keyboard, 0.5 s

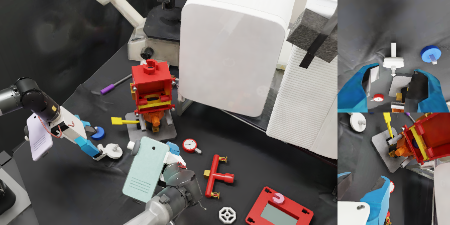R -10 962 615, -19 64 75, 33 -67 66, 52. L -226 1031 707, 33 93 15, -39 -1 92, 54. Camera 1119, 0 78 63, 100 0 0

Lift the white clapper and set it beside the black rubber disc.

R> d6 f23 s55 k8 e9 j6 z18
